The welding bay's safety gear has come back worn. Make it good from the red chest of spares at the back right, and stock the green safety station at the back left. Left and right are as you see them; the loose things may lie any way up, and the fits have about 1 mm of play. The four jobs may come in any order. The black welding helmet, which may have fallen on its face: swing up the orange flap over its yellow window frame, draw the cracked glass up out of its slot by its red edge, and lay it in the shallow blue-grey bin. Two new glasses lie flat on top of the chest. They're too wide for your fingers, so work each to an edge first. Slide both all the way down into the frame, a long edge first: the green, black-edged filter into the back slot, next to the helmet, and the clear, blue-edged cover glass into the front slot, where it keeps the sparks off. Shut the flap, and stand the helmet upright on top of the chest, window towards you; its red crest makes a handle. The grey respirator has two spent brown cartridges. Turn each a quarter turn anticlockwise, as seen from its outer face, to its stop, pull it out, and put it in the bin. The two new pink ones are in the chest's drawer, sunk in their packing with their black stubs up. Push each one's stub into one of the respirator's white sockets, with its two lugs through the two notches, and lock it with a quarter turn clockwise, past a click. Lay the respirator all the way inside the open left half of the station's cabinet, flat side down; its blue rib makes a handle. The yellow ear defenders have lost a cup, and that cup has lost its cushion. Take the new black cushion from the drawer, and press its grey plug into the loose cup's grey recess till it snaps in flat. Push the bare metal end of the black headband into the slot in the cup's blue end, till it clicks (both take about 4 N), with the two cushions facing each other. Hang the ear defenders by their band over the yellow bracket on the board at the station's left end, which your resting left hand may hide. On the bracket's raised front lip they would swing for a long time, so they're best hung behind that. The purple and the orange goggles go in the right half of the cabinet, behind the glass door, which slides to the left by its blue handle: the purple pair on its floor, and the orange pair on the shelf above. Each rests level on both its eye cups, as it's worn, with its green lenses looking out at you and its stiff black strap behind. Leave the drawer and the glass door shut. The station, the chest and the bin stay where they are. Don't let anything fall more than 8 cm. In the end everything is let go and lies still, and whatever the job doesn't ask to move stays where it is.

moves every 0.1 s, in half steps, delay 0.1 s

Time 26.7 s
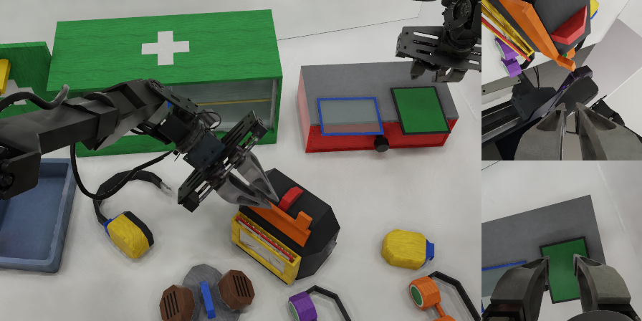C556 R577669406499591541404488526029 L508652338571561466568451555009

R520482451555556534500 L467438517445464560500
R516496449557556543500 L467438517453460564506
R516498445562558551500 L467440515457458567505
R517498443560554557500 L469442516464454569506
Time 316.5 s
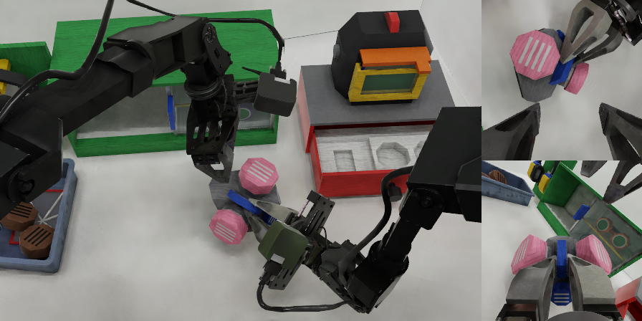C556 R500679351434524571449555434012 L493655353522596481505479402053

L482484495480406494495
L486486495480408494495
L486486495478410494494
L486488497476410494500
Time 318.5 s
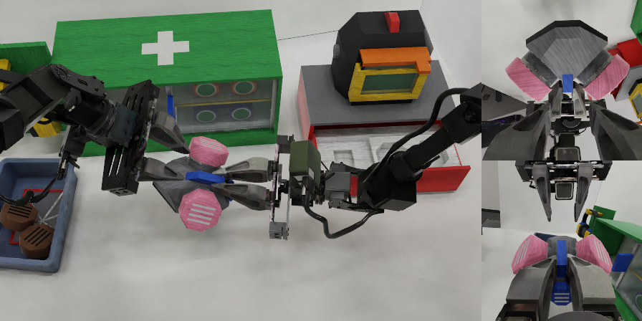C556 R486664351401505514487518402012 L479651350561579507511483598034

R498494502
R498492504
R498492504
R498494502
R498494502
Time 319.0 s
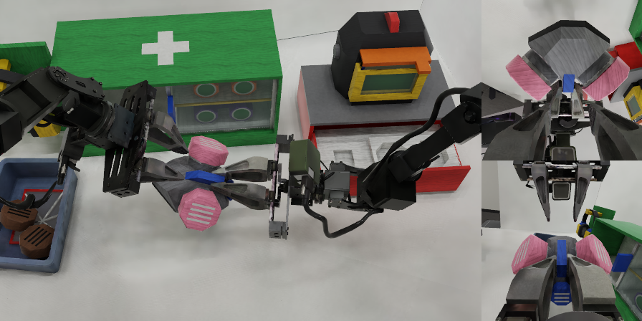C556 R486663351401505514487518402012 L479651350561579508509483598034

R500494502
R500496500
hold
R500496500
R500496500
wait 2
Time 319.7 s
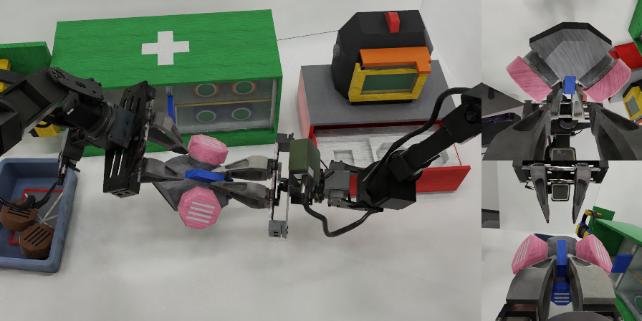C556 R486663351401505514487518403012 L479651350561579508509483598034

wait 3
L510514503500500498500
L518524503500502496500
L524532502
L526530498498504496500
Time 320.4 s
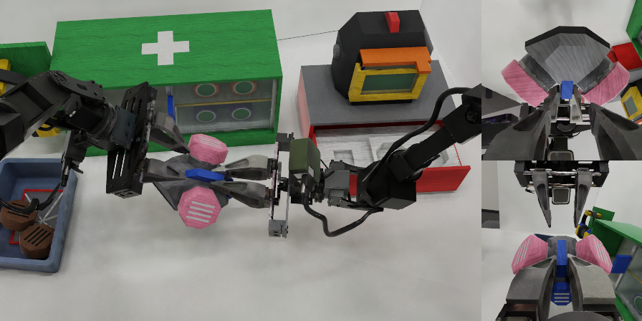C556 R486663351401505514487518403012 L481653352563578509508482598034

L522524496
L518520497496504498487
L516518495498504500487
L516518495498504500492
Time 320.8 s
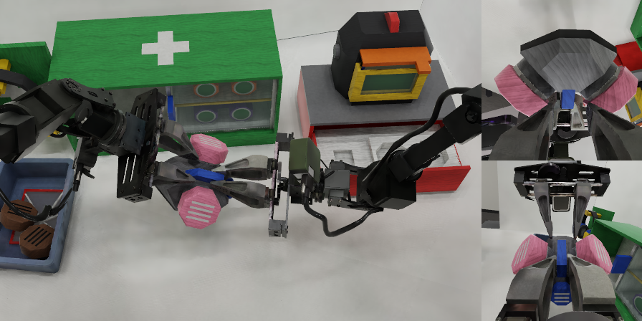C556 R486663351401505514487518403012 L483656352564577508509482598023

L516516497
L514516497
L514516495
L512512495
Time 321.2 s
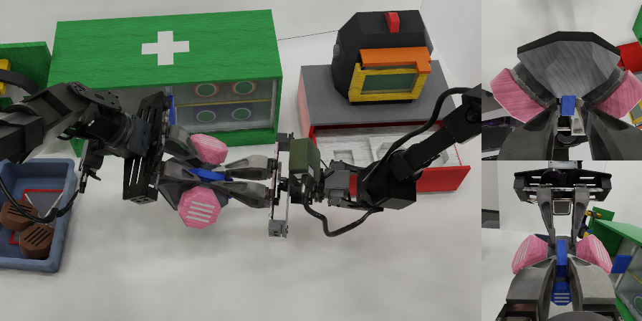C556 R486663351401505514487518403012 L485658352564577508509482598021

L508508495
L508506495
L506506494
L506508494
L506508494
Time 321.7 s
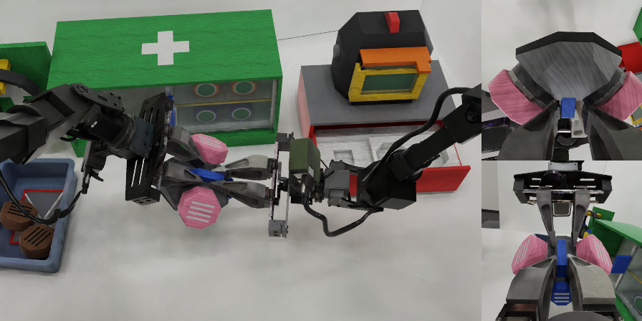C556 R486663351401505514487518403012 L485659352564577508509482598021

L506504496500502500479
L504502498500500500479
L500502498500500500489
L500500498500500500489
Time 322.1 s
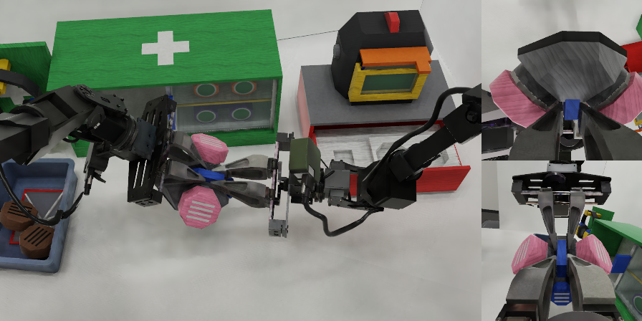C556 R486663351401505514487518403012 L486659352564577507510483598012

L500502498500500500489
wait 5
R498500500500500500514
R498500500500500502509
R498500498500498500506
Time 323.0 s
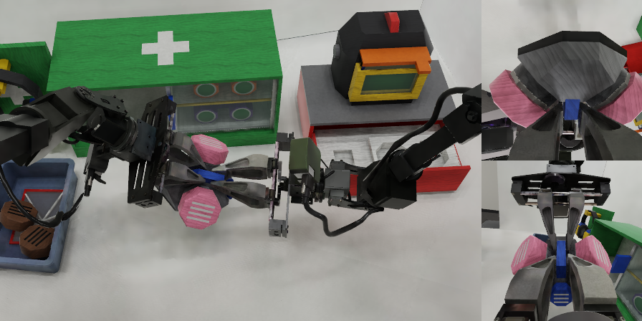C556 R486662351401504514487518403021 L486660351564577507510483598012

R500506500 L500496502
R500506500 L500496502
R500504502 L500496502
R500502504 L500496504
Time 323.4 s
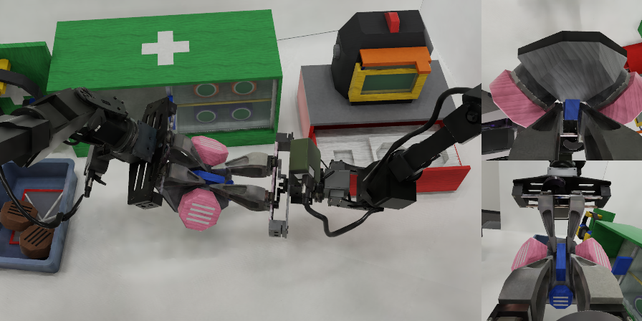C556 R486662351401504514487518402021 L486660351564577507510483598012

R502502504 L500496504
R532502501 L500496504
R563500495
R594512501493524489500 L487494507513518513490
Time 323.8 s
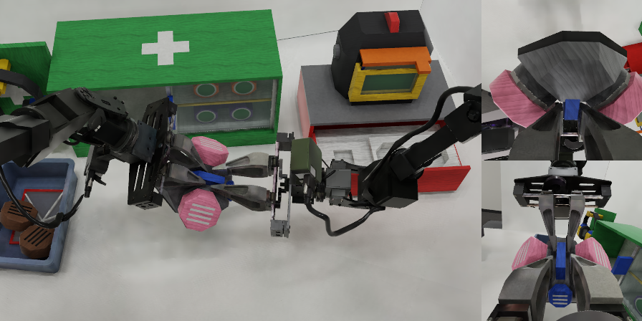C556 R489662351401505513488518402021 L486660351564577507510483598012

R610522509486548477500 L477490512526536528490
R619540511479564464494 L464482519539554541490
R627552514475574456494 L460476521546566550490
R635560517473578456493 L456472525548572554490
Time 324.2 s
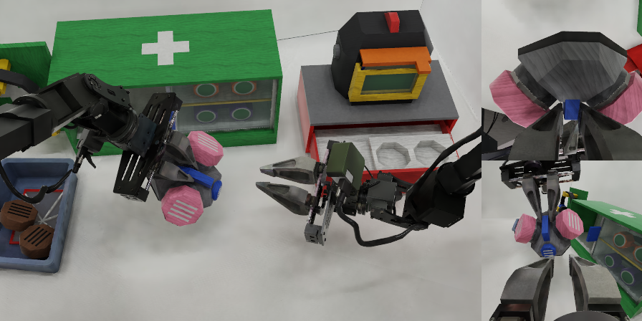C556 R509667355414523545458514410016 L480659353548588505542472587012

R641564517469578457495 L452472526546572558490
R641566513465576463495 L452470526543572560490
R644566511462576467500 L452468528541574561490
R644566509458580477500 L453466530537574561490
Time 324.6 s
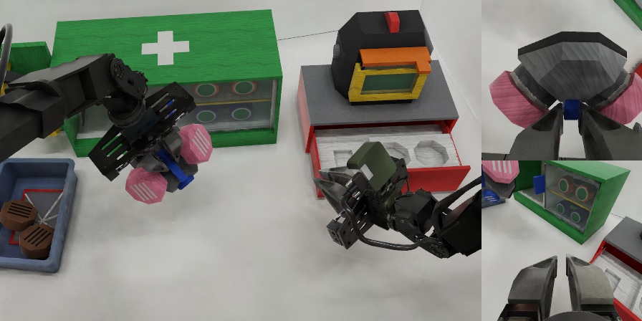C556 R533677361450550571423513437008 L471657356518598512583478551012

R642566507453582484500 L451466532535572565490
R628560504456578493500 L453468532531572567490
R614552505460574501500 L455470531527572568490
R586538507470558504492 L458476529521574570490
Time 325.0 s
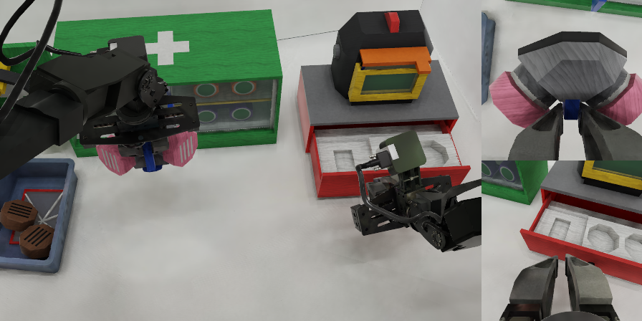C556 R555687364488570570403506478008 L463653360489596526599510507012

R562528507477544506492 L458482525516572572490
R532518503488524503500 L460490521512570573490
R514512499494510500500 L464496519508570575490
R506510496 L468504520504570579490
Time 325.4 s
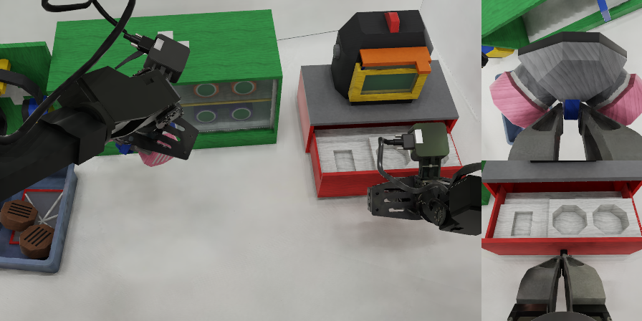C556 R563689365499576565400501497000 L457651364465583543581550469012

R502510496 L471508516500570578490
R502510496 L475512516496568580490
R502510494 L477514516494568580490
R500506498 L481520513490568577490
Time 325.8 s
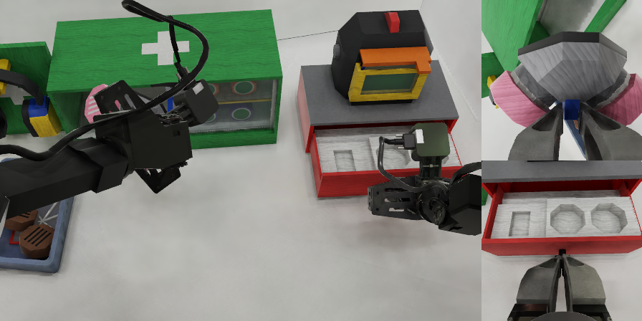C556 R563690365499576565400501497000 L453653366452565559531576443012

R500504498 L485522513488568577490
L487530511486568577490
L489532511484568577490
L491540507482568575490
